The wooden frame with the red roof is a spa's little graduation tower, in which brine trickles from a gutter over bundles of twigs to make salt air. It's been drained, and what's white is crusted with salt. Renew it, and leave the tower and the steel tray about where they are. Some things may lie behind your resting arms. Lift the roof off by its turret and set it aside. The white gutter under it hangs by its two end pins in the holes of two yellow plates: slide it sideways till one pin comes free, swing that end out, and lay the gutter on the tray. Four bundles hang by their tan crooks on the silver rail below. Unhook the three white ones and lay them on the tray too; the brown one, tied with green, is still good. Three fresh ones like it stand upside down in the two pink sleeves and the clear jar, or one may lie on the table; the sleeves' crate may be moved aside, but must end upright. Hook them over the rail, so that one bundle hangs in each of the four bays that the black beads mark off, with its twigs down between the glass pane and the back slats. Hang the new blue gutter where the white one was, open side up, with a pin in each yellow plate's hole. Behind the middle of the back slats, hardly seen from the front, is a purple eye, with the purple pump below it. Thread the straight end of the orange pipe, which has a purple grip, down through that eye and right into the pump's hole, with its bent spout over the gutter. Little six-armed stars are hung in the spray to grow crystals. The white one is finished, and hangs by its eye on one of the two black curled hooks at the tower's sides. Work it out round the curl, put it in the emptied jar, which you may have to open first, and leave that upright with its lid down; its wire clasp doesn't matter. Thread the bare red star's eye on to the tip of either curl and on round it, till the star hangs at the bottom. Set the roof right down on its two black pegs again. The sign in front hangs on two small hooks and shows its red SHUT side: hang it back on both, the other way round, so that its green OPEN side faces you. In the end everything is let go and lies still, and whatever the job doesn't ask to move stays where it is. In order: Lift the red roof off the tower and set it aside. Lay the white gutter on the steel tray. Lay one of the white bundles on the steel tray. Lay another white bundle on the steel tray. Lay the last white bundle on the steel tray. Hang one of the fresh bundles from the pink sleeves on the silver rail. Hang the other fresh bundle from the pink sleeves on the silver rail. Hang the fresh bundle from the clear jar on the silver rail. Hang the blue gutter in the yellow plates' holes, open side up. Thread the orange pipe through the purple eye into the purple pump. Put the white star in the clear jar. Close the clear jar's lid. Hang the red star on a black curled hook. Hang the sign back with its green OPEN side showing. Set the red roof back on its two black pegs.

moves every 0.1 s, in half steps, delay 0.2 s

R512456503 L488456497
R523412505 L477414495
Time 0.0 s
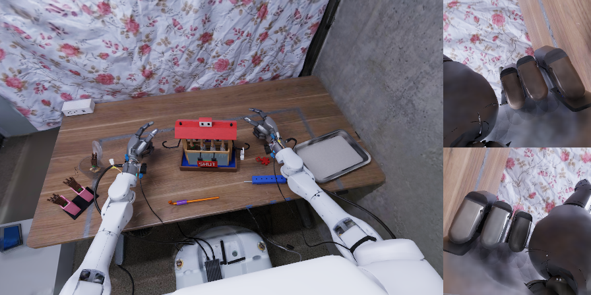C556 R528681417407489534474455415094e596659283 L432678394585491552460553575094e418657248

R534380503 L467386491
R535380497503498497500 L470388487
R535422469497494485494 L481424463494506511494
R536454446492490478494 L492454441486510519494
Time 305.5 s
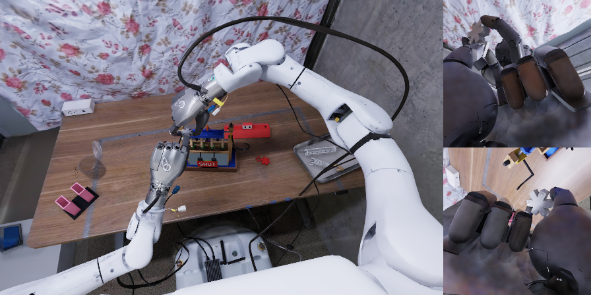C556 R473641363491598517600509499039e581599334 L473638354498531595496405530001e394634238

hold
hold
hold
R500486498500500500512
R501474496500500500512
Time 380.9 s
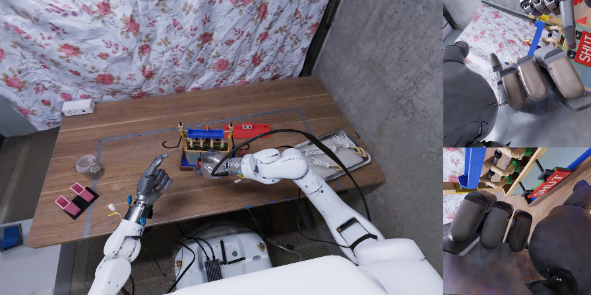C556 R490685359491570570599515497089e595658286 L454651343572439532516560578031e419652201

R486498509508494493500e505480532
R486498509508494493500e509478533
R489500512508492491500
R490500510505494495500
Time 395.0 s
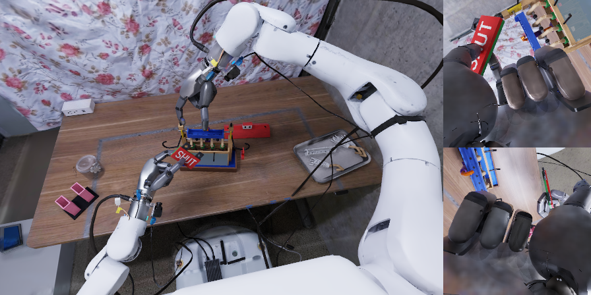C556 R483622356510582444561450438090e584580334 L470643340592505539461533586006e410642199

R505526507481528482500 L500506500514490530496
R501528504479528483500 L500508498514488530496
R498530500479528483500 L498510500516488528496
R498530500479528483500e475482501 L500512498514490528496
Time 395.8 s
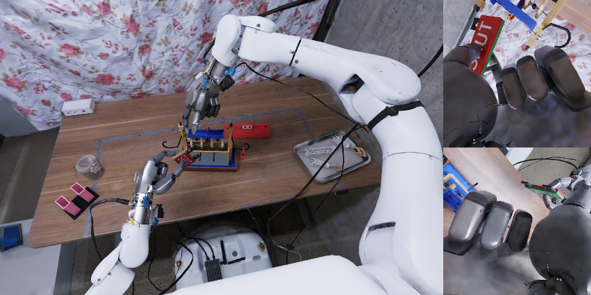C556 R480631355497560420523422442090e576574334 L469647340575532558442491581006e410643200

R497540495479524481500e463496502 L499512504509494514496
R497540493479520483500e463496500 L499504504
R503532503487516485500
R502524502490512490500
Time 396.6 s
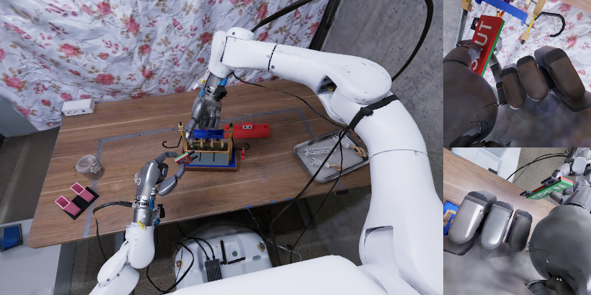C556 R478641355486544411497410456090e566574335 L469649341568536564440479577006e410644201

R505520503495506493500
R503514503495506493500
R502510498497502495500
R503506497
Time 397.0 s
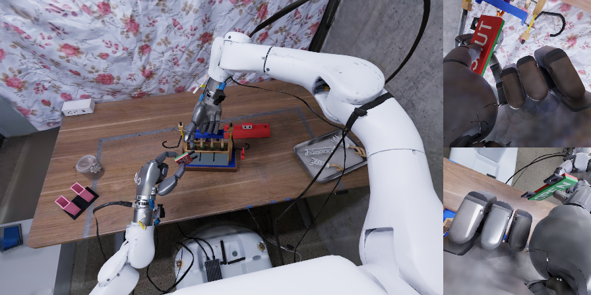C556 R478644354483541410492409460090e563574335 L469649341568536564440479577006e410644201

R504504499
R504504499
R504504499
R503504497
R503504497
R502504498
R502504498
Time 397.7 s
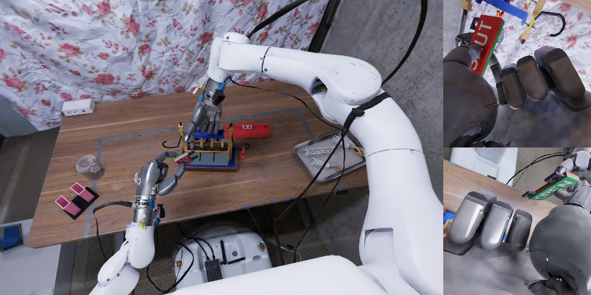C556 R478644354483540410491408461090e563574335 L469649341568536564440479577006e410644201

R502504498
R502502498
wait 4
R500510482498508502500
R497518467497512503500
R500518461497510503500
R499510467497504503500
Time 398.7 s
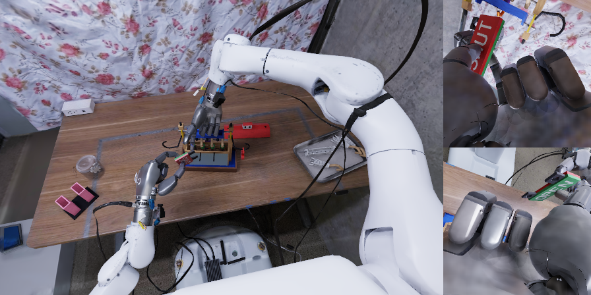C556 R478647351478539411490408462090e565575335 L469649341568536564440479577006e410644201

R497506475
R494506480
R497504487
R496502489
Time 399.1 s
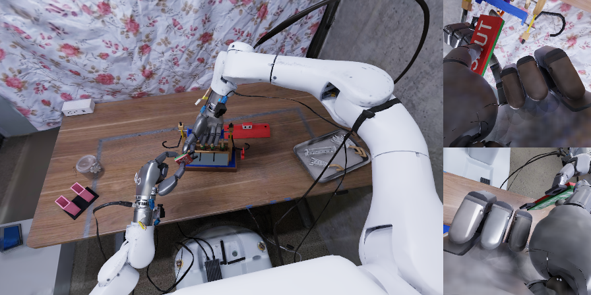C556 R477649346476538411491407463090e570577335 L469649341568536564440479577006e410644201

R497504487
R497504485
R497504485
R496502489
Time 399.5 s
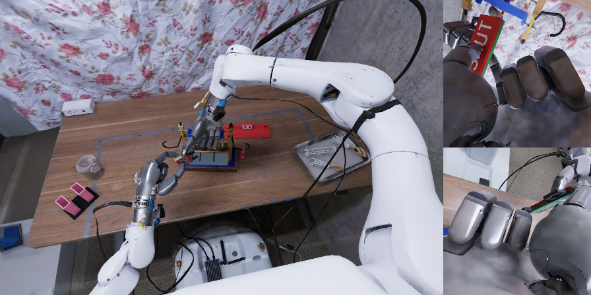C556 R476650344476538410491407463090e570578335 L469649341568536564440479577006e410644201

R497500493
hold
hold
hold
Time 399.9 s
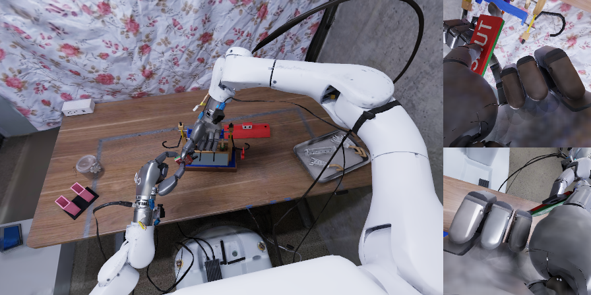C556 R476650342476538410491407463090e570578336 L469649341568536564440479577006e410644201

R500500500500502500469
R500500500500502500469
R502502500500500498482
R502502500500500498482
R502502500500500500482
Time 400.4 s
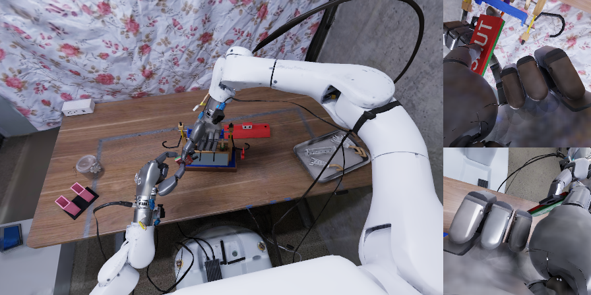C556 R476650342476537411491407464080e571579336 L469649341568536564440479577006e410644201

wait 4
L500500500500500500514
L500500500500500500514
L500500500500500500508
hold
hold
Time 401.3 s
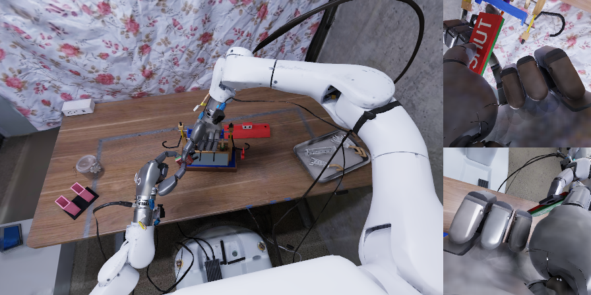C556 R476650342476537411491407464080e571579336 L469649341568536564440478577015e410644201

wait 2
L500500500500500500519
L500500500500500500519
L500500500498500500508
hold
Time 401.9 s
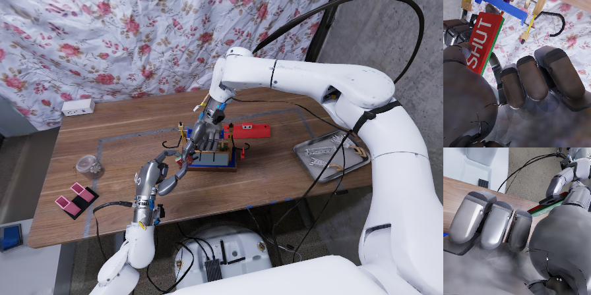C556 R476650342476537411491407464080e571579336 L469649341568536564440478577032e410644201

hold
L500504498
L480494479
L461484463
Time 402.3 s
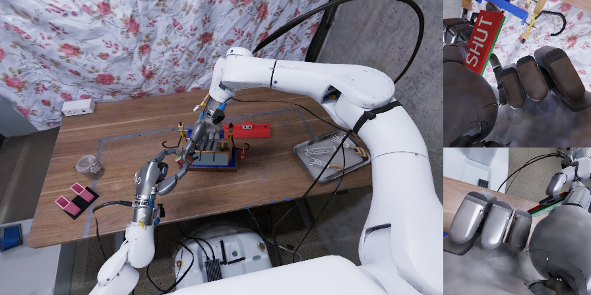C556 R476650342476537411491407464080e571579336 L469649341568536564440479577032e410642200

L453480463497504497500
L451484469493508492500
R506502499507488506490 L458490485490512490500
R513506497514474513490 L465500499488512487500
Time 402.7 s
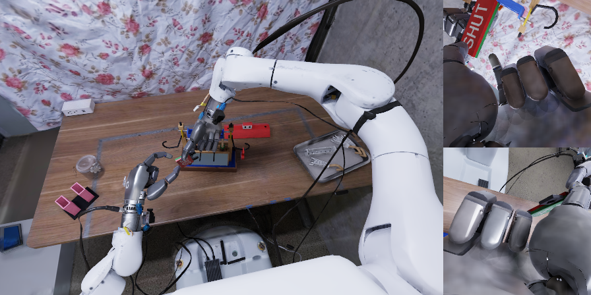C556 R476650342476537411491407464080e572579335 L461644335572534561441483579032e406636196

R518506494515470517490 L470500506489514485500
R520506492515470517490 L472500506487514483500
R522508492515470517490 L474500509487514485500
R521512490515470517490 L476500509489514485500
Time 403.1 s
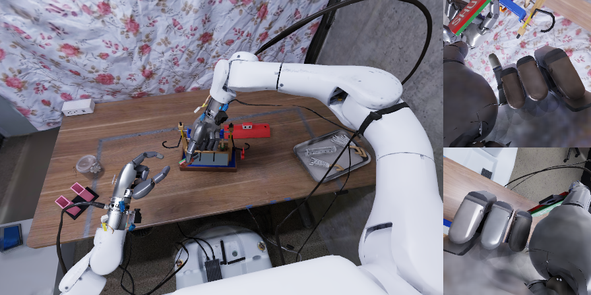C556 R479651342489546412509412453080e576579335 L455643335582529550448499586032e403630196

R522518492515470517490 L477500511489514485500
R524520493515472517490 L479498512489516483500
R526522493516472520490 L483498513489516483500
R526524493516472520490 L487500514489514483500
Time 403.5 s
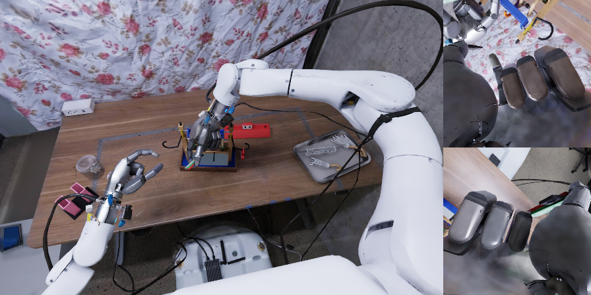C556 R483654342501556417531421447080e583582334 L451643337590521538459513590033e399628199

R526524493514474519490 L493500513487514483500
R526524493516474522490 L495500513487516483500
R528522494518476522490e547534483 L501500516489516485500
R530518492516476520490 L502500517489514485500
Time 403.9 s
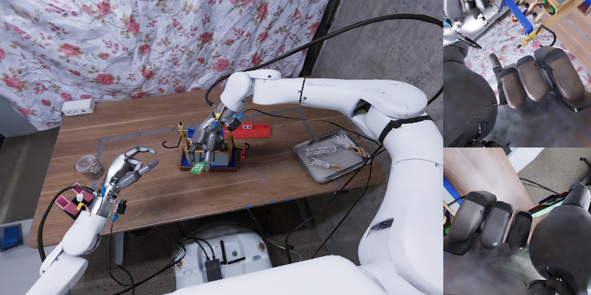C556 R487658341508568427553435445080e591586332 L449642339596511526472527592033e397628205

R526510491518476522490 L508500518487514483500
R526508493520476521490 L512500519487514483500
R526506493522478519490 L516500520487516483500
R524504493522478519490 L520498521487516483500
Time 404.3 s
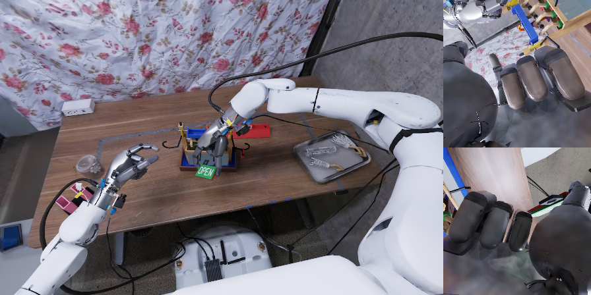C556 R493662340509579439571452448080e600590328 L451642342599499515486538592033e395629211

R522500492525478518490 L522500521487514483500
R519500496527480518490 L522498521489514483500
R515500497527480516490 L522498521488516481500
R513504497528480514490 L522496521488516481500
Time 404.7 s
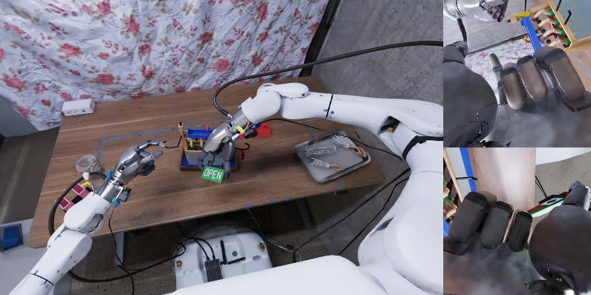C556 R498663340507590457584472453080e607591324 L455642346599487505502547588033e395632217

R509504498528480514490 L522498521487514483500
R506506499528482512490 L520498523488514481500
R504508501530482511490 L511498515494508489500
R500510500530482511490 L505500507
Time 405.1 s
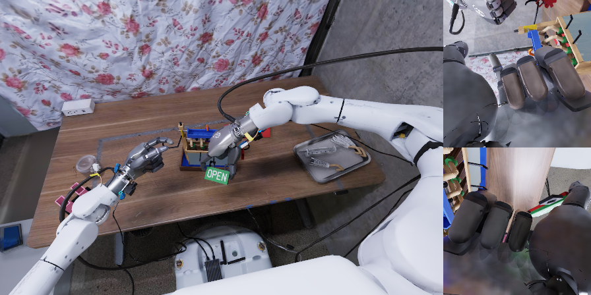C556 R500664341503598479591489461080e612592321 L460641349596473496519554582033e396635223

R495514503531484509490e516520485
R493518505531484507490e513522486
R487520503531484507490
R485522505531484507490
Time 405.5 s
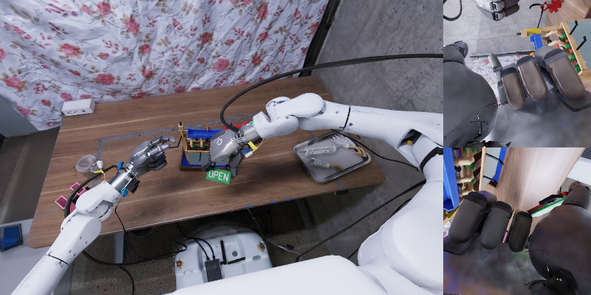C556 R500668343499600504596502472080e615594318 L460641350596472495520554582033e397637225

R482526508532486505490
R479530510532486503490
R476532509532486503490
R474536509533486501490
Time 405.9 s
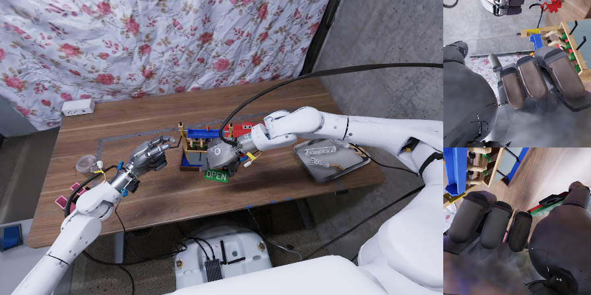C556 R497673347494596529598511485080e616598317 L460641350596472495520553582033e397637225

R470542508531488499490
R465546509531490499490
R460550514529490496490
R461548512524492495490
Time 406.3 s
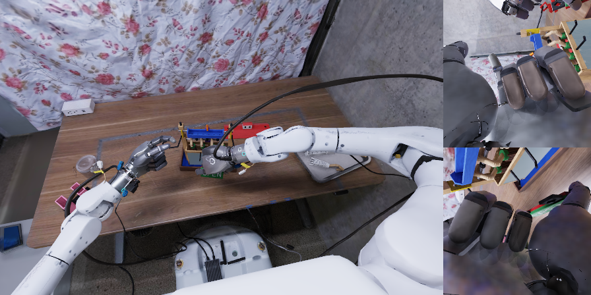C556 R491680353491584553599513496080e613603318 L460641350596472495520554582033e397637225

R471536512517496496490e471540510
R486528519509500498490e483528504
R493522525
R498516530502500500490
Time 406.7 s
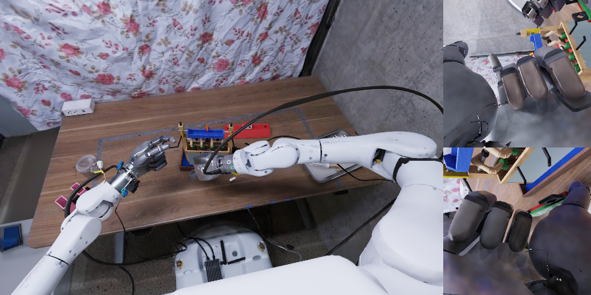C556 R485687355491577564599510502080e608609321 L460641350596472495520554582033e397637225

R500510520
R501508516
R501508515
R502508517
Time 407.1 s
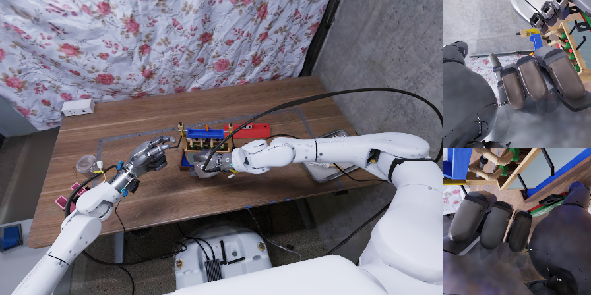C556 R484689360490576564599510503080e606611321 L460641350596472495520554582033e397637225

R501508516
R501506516
R501506516
R501504513
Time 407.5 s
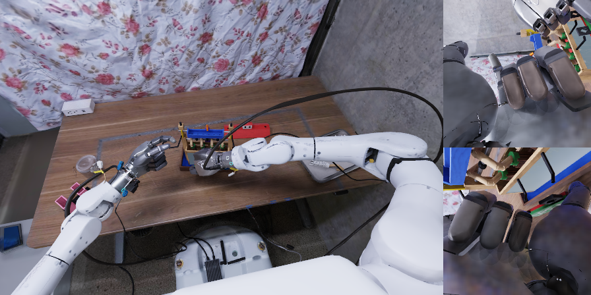C556 R485690362490576564599510502080e605611322 L460641350596472495520554582033e397637225

R500502508
hold
hold
hold
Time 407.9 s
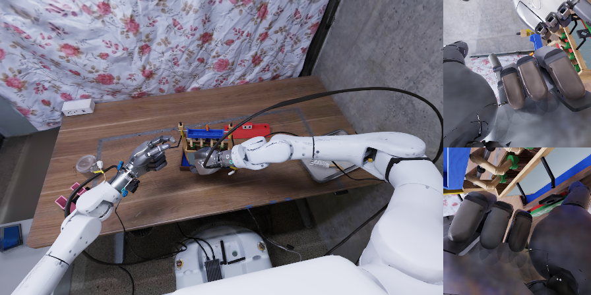C556 R485691364491576564599510502080e605611322 L460641350596472495520554582033e397637225

R505502505
R509504506498500498490
R508506510
R505504515
R503504515
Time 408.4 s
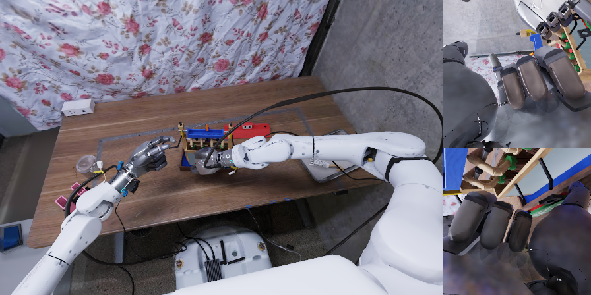C556 R486692364491577563600509502080e605611322 L460641350596472495520554582033e397637225

R501506513
R501506515504500501490
R499506512
R500508510506500499490
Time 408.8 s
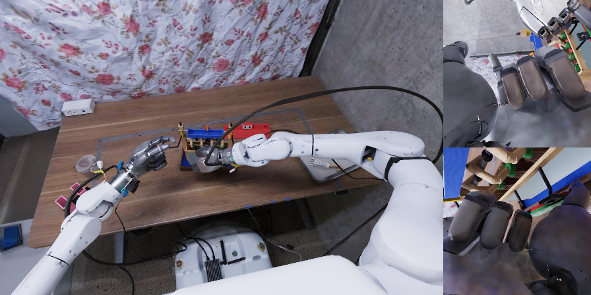C556 R486693367491576564600509503080e604611322 L460641350596472495520554582033e397637225

R500508510510500500490
R500500500500500500490
R500500500500500500490
R498496508
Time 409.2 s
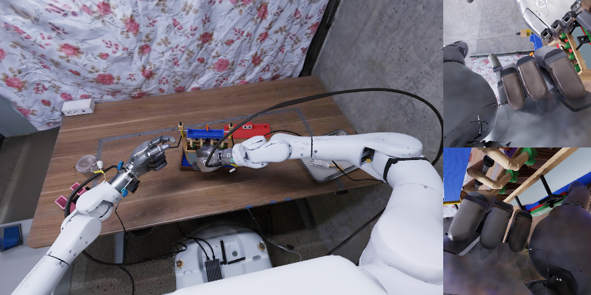C556 R486694368491574566600509503080e604612322 L460641350596472495520554582033e397637225

R500500502
hold
hold
hold
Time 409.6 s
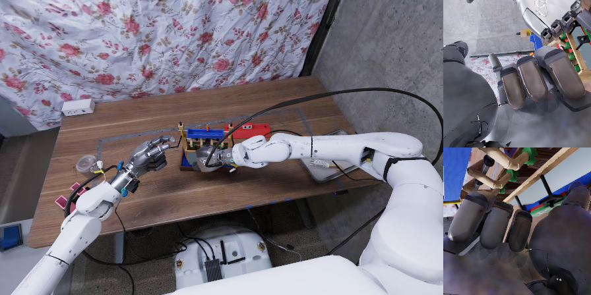C556 R486694369491573568600509504080e604612322 L460641350596472495520554582033e397637225

hold
R500504502506502499490
R499506506512502501490
R498504500506500501509
R500504492
R501502496
hold
